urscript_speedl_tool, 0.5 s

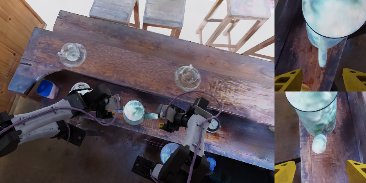R 124 914 90, -59 79 18, 34 4 94, 66. L -119 918 137, 48 88 3, 10 -2 -100, 54. Camera 1121, 0 97 23, 100 0 0

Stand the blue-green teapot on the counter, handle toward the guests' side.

speedl(in_tool([0.001, -0.001, 0.000, 0.00, 0.01, 0.00]), a=5) # right
rq_move(78) # right
speedl(in_tool([0.001, 0.001, 0.000, 0.00, -0.01, 0.00]), a=5) # left
rq_move(112) # left
